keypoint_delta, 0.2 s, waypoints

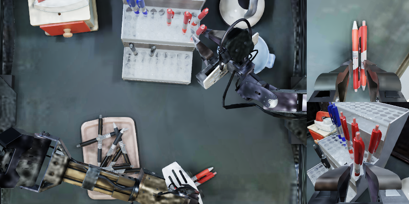R 109 659 160, -62 38 69, 75 1 66, 16. L 107 831 -206, 20 98 -6, 49 -15 -86, 17. Camera 852, 1 100 2, 100 -1 0

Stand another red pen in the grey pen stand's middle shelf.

R513497482505504502498503497 L500507502498500497493500505
